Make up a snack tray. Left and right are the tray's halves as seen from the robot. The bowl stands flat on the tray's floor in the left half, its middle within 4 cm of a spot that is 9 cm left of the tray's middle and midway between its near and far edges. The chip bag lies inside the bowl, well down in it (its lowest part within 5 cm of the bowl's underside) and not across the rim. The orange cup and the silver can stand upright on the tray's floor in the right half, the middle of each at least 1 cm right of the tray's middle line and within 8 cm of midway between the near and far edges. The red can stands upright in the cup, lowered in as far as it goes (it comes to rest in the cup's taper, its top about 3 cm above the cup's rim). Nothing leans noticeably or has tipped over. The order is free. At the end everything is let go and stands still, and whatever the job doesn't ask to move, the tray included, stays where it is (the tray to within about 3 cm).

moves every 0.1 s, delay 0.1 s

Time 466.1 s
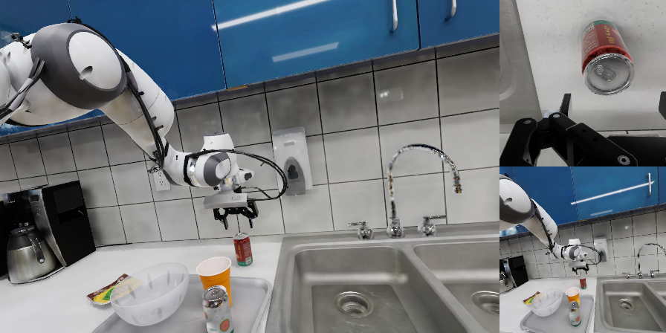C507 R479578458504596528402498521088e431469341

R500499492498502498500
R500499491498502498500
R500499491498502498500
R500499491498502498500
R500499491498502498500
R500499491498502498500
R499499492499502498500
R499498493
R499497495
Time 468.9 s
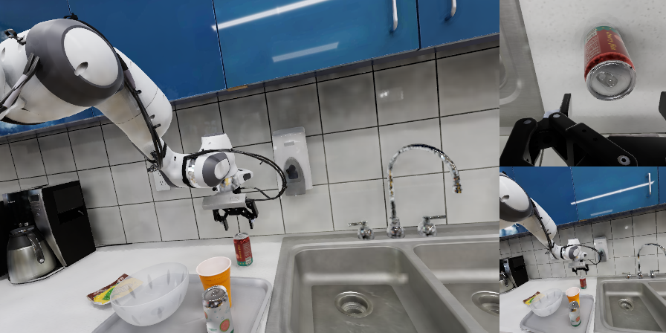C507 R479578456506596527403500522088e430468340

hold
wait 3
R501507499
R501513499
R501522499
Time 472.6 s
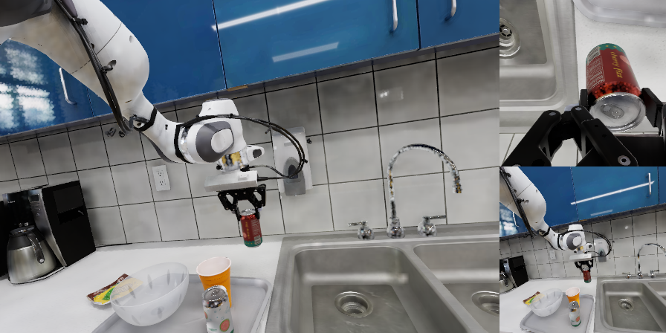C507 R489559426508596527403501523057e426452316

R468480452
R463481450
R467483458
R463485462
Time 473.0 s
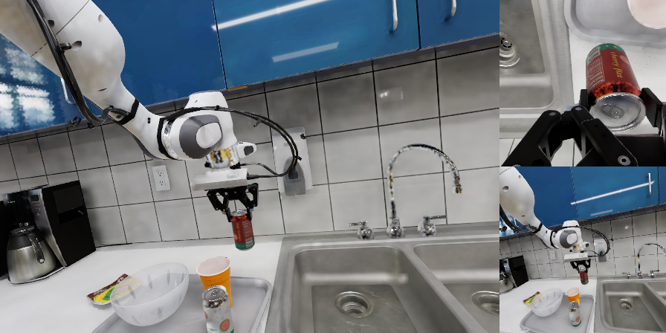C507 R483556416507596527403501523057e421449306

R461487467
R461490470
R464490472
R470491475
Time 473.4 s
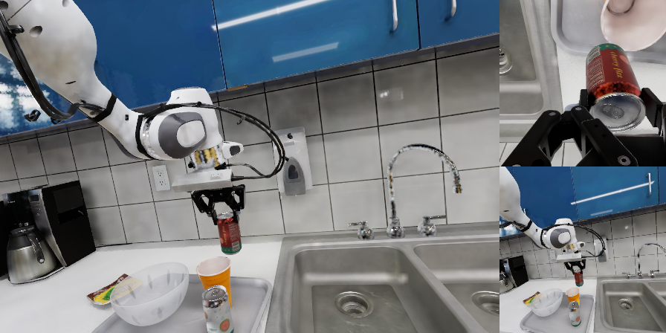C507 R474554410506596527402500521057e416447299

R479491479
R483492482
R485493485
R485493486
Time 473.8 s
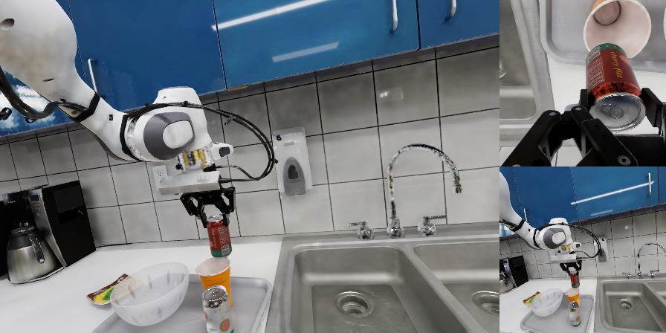C507 R468554407505596527402499521057e413446294

R485493487
R485493488
R486493488
R487493489
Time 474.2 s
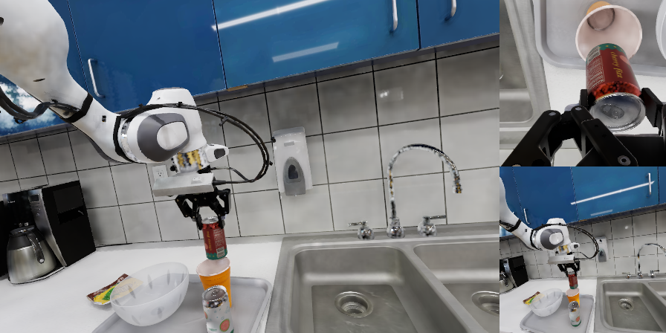C507 R465555406505596526402499521057e412446292

R490493490
R493492490
R495492491
R496492492
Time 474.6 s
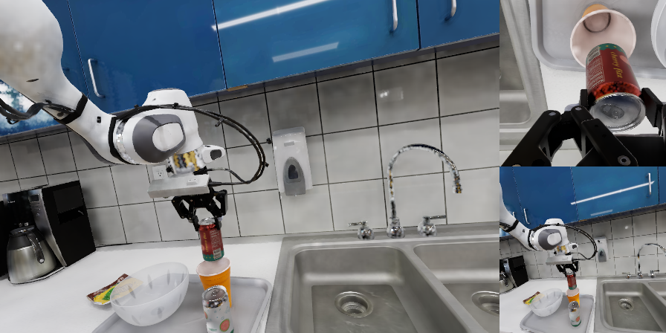C507 R464555405505596526402499521057e411446291

R496492492
R496492492
R496492492
R496492492
R496492492
R496493493
R497494494
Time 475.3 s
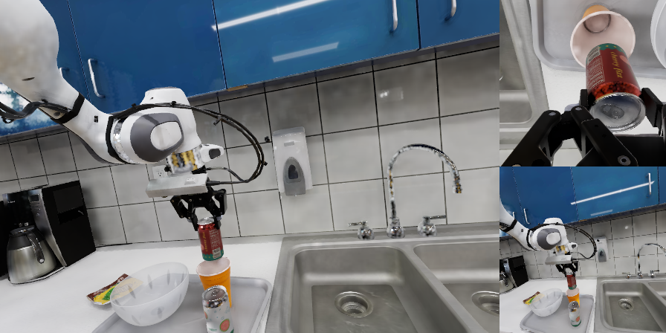C507 R463554404506596527402500522057e410446290

R498497496
R500499498
hold
hold
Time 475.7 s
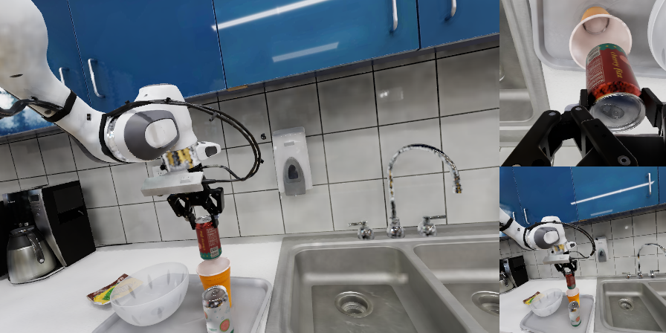C507 R462552403506596527403500522057e409446288

hold
R503508499
R506515497
R506525498
R505532499
R504538502
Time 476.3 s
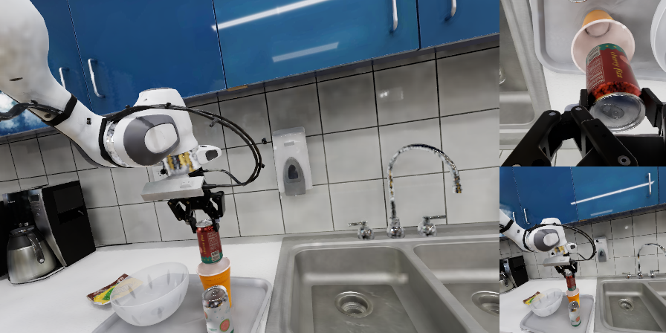C507 R463556402507596527403500523057e409446288

R503541503
R503542504
R503542505
R503536505
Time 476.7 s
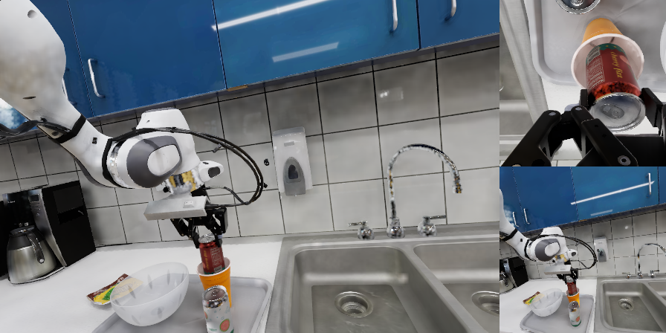C507 R463566401508596527403501524057e412446293

R503529505
R504523505
R504519504
R503513504500499501521
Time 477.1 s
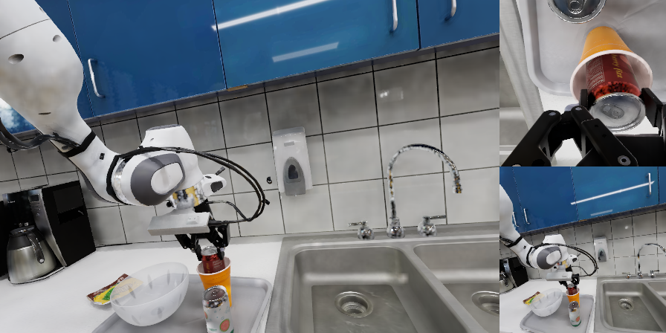C507 R463573402507596527403501524057e415447299

R503510503500499501521
R502508503500499501521
R502508502499499501514
R502509501499499502505
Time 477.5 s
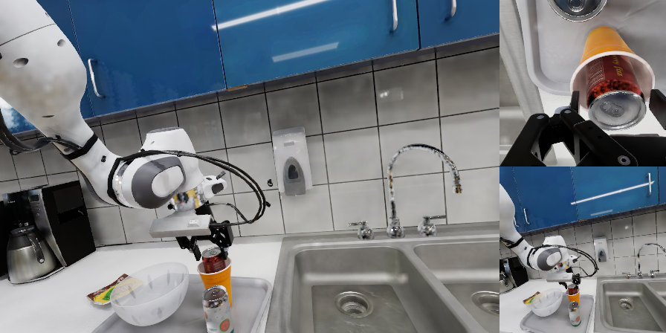C507 R463574402508596528403501524076e415447300

R502509501
R502509501
R501509501
R501509501
R501508501
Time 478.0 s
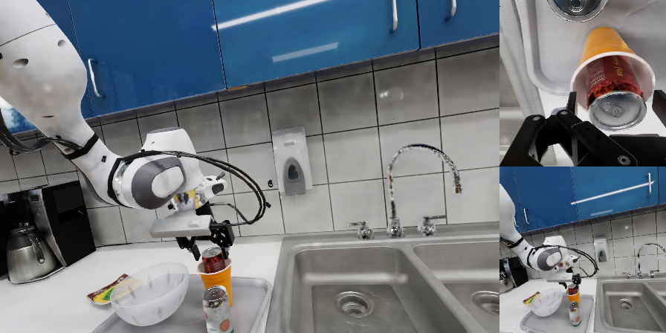C507 R463574402508596528403501524078e415447300

R502507502
R502506502
R502492502
R501479502
R497471502498496499500
R492467500496494497500
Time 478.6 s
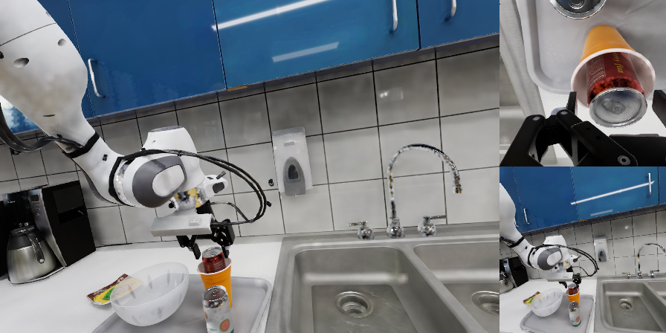C507 R464573403507596528403501524078e415447299

R479470499494489493500
R467474499491487489500
R468482499492489491500
R464487499492488490500
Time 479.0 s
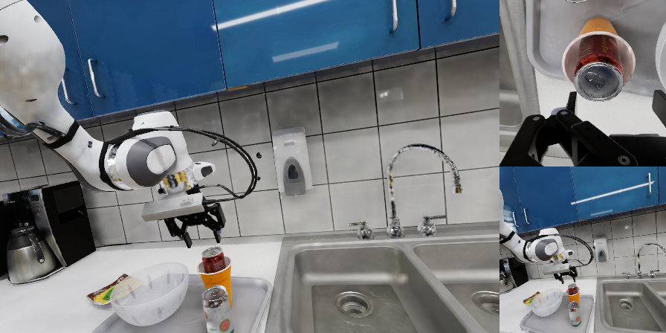C507 R458564404512596525401509512078e411446294

R464491498491487488500
R471494497492490490500
R467496498491489489466
R464497499491487487466
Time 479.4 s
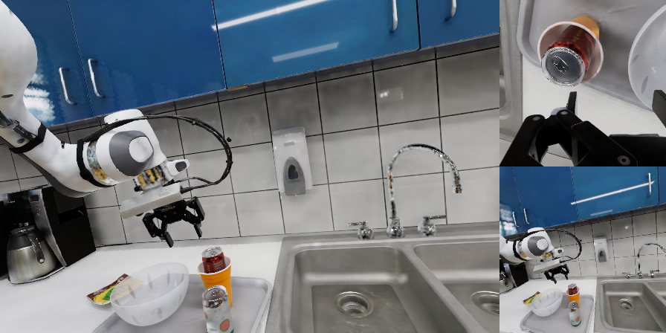C507 R447561405518596521402519498076e407446291

R471498499492490489469
R467499500492489488479
R466500501491488487489
R473500501492490489500
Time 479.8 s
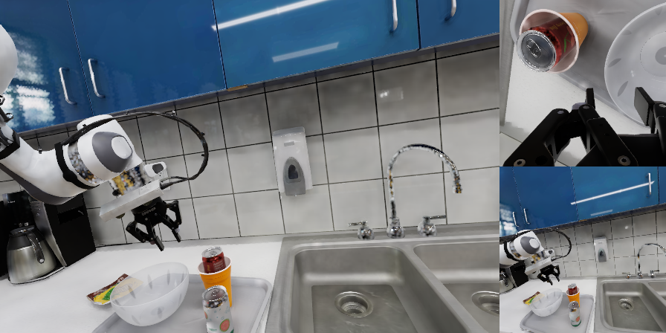C507 R436561406527595517406529483045e405446290

R468503503492489488500
R466506504491487487500
R472507505492490489500
R468511507494488489500
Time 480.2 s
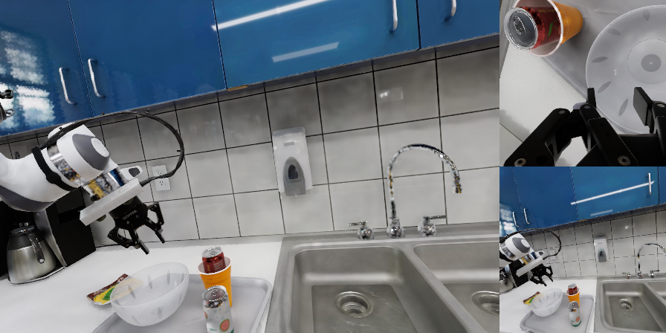C507 R426562406536592516413539469044e403446291

R466513508497486489500
R474512507498489492500
R469514507502487492500
R466516508506485493500
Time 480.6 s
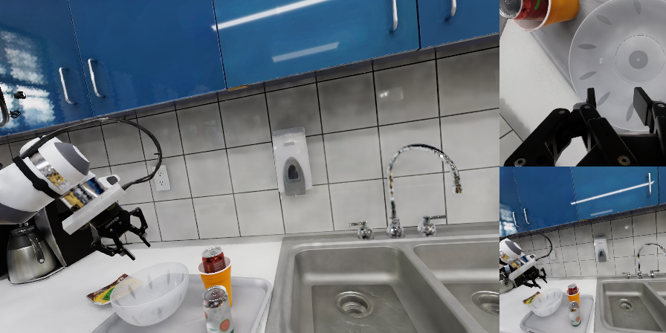C507 R416564408542589519423546456044e402446294

R461520508510482493500
R457524505511480493500
R460525503510481494500
R462524503509482495500
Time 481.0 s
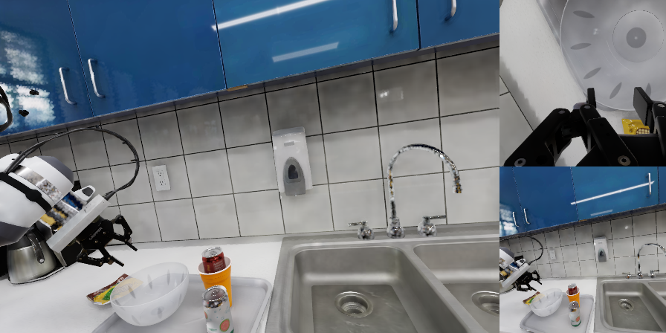C507 R403569411545581539439559447044e401447296

R466524504509483495500
R467524506509483496500
R467526506509483496500
R467527507508483496500
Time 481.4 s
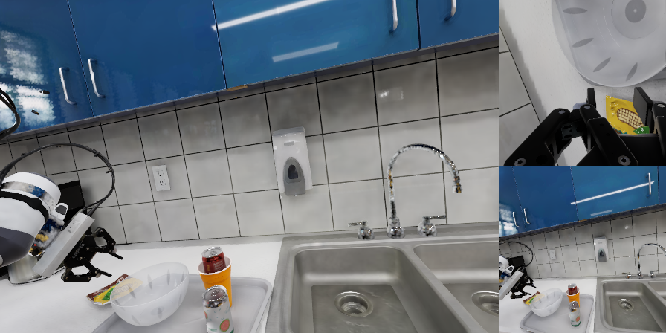C507 R394573411542574553452568444044e401447300

R466529507509483496500
R465530508510483495500
R472523508507488497500
R473522508507489497500
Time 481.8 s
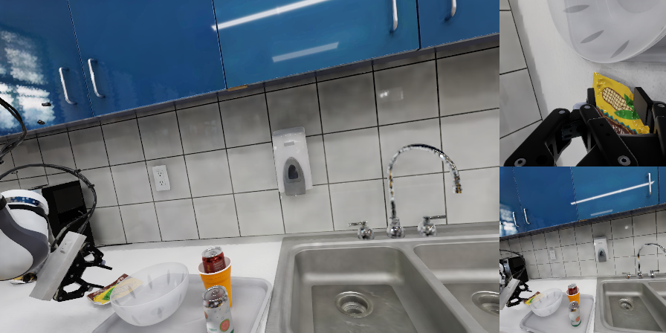C507 R385581412535566567468575443044e402449307

R475519510507489498500
R475518510507489498500
R477518509506491498500
R480517508505492499500
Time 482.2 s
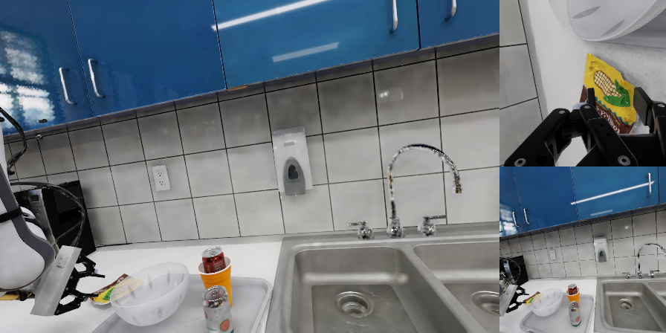C507 R379586413528560575479580444044e404451315

R483515508505493499500
R485513508504494500500
R487511507504495500500
R487511507503496500500
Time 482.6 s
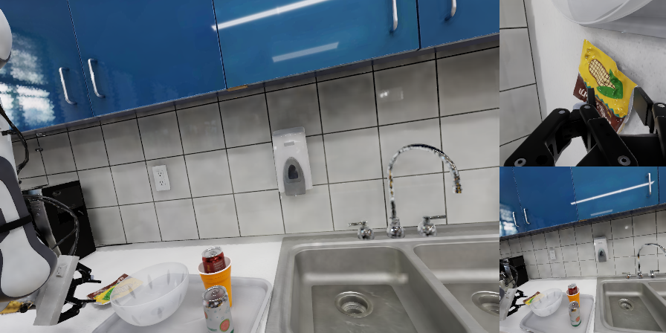C507 R376589414525556579484583446044e404453320

R488510506503496500500
R489510506503496500500
R491507506502498501500
R493505505
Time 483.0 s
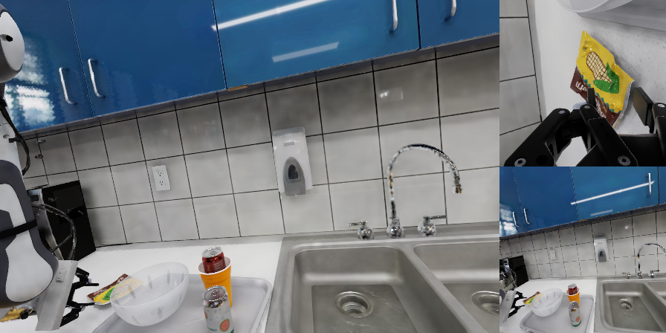C507 R374591414522554581488584447044e405454324

R494503505
R495502505
R495502505
R496502505
R496502505
R496502505
R496502505
R496502505
R496502504
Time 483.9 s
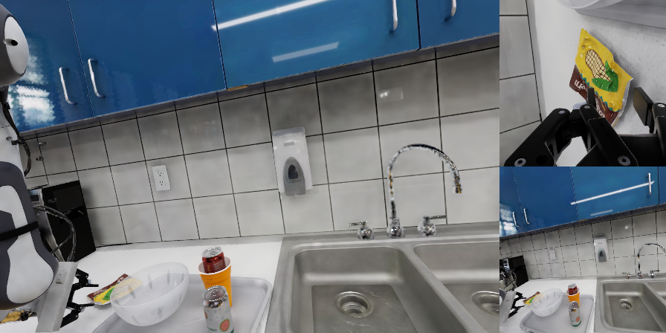C507 R374592414522554581488584447044e405455325

R497503503
R498502502
hold
hold
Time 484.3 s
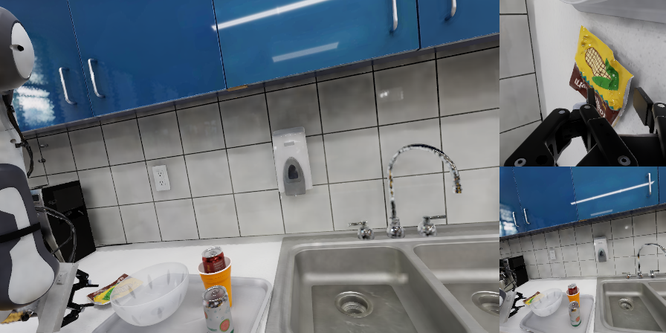C507 R373593415521554582487584448044e405456326

hold
hold
R499510500501501500500
R499520500501502500500
R499529502500503500500
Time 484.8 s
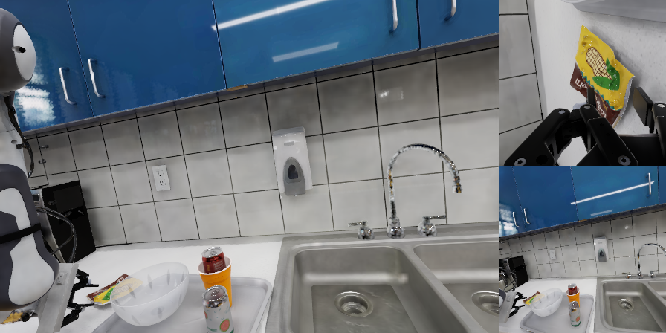C507 R373593416522552582487585449044e405457329

R499535504499504500500
R501528509498503500500
R502521513
R504512515
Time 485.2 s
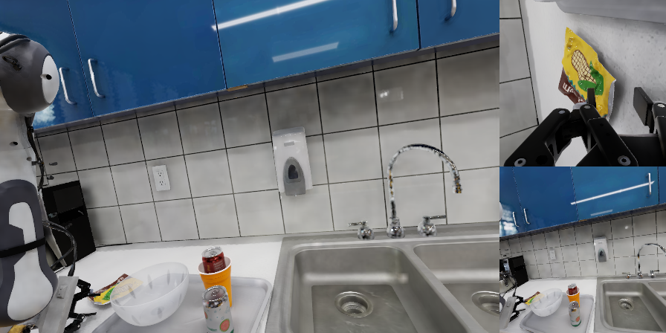C507 R372600416524553582485585449044e406461335

R505506516
R506505515
R506506514
R506506515
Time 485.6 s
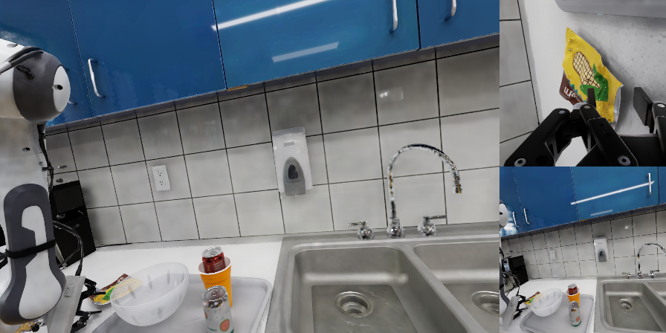C507 R373601421524552582484585451044e407464339

R507506516
R506506515497500499500
R506507513497499499500
R505507509496499499500
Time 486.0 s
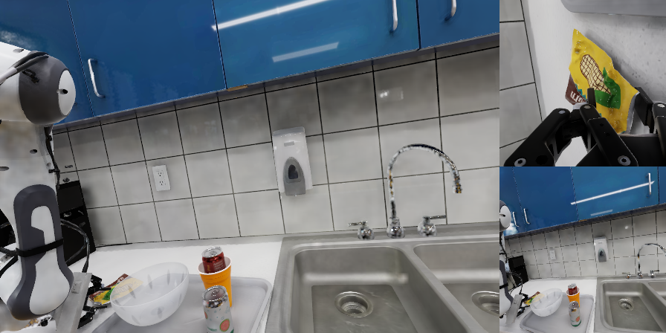C507 R375601425525551582483586452044e408465340

R504507506496499499500
R504507504496499498500
R504507504496499498500
R504507502496499498460
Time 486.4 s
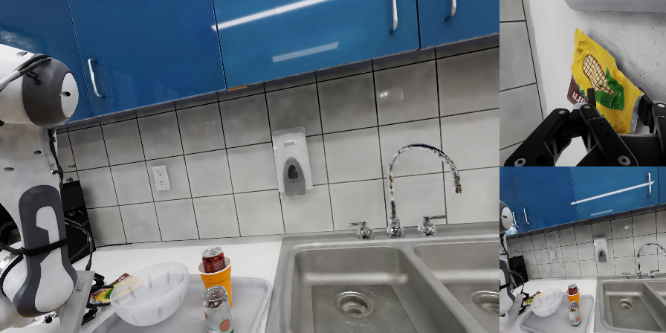C507 R375601428525551583483586452044e408466341

R504507501496499499460
R504507500496499499460
R503505501496499499469
R503503501496498499478
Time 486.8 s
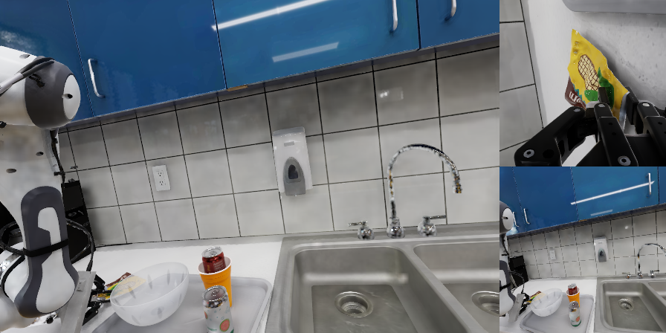C507 R375602428525551582483586452016e409466342

R503504500496498498484
R504504500496499498484
R504504500496499498484
R504504499496499499490
R504504499496499499490
R504504499496499499490
R504504499496499499490
R504489499496500499490
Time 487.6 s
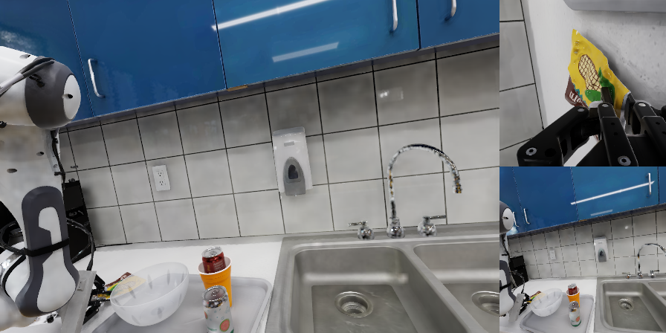C507 R375602428525551582483586452016e409466342

R504475499497500499490
R506459497497507499490
R507444495498514499490
R509434491499519499490
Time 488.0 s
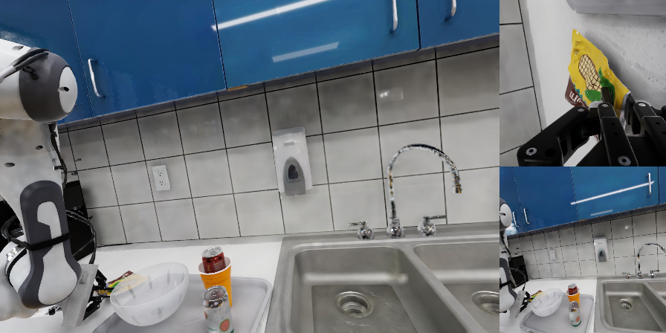C507 R377599429527554579481584449016e409463338

R512429487500521499490
R523433480500522499490
R532437473500523499490
R539451466500523499490
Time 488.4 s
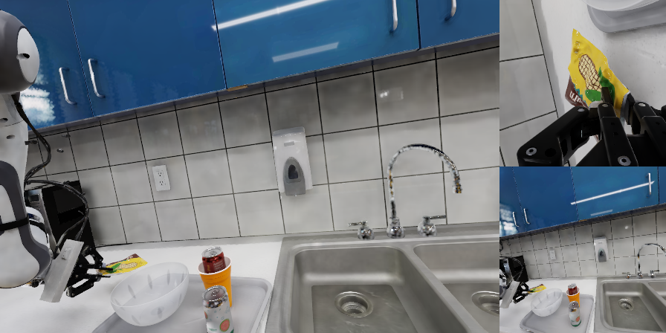C507 R380582427543556571470583453016e405456326

R542462460500522498490
R540472460500518498490
R541480458500518497490
R542484455500519497490
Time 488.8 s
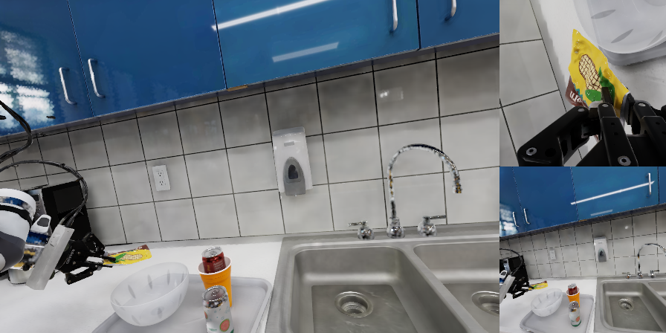C507 R388573420555558560459582459016e402451314

R540487457500518497490
R537490458500517497490
R533491461500515496490
R530492464500514496490
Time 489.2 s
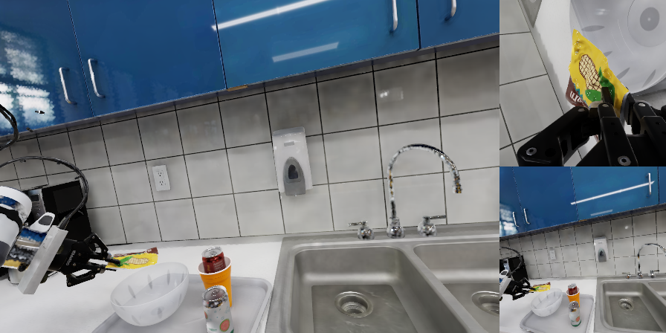C507 R397572410564559549452581465016e401449307

R526493468501513497490
R522493472501511497490
R517493478502508497490
R515493480502508497490
